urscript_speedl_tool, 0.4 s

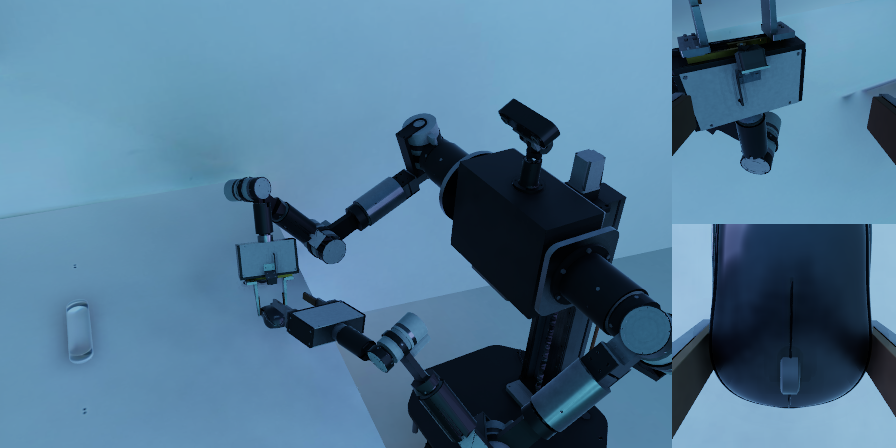R -154 1154 1325, 9 86 -49, -97 -4 -25, 57. L -96 1037 1216, -62 16 77, -78 -25 -58, 74. Base. Camera 1255, 0 56 83, 100 0 0

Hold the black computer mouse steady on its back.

speedl(in_tool([0.075, 0.026, -0.068, 0.11, 0.49, -0.48]), a=5) # right
rq_move(77) # right
speedl(in_tool([0.000, 0.000, 0.000, 0.00, 0.00, 0.00]), a=5) # left
rq_move(0) # left
set_base([0.000, 0.000, 0.000])
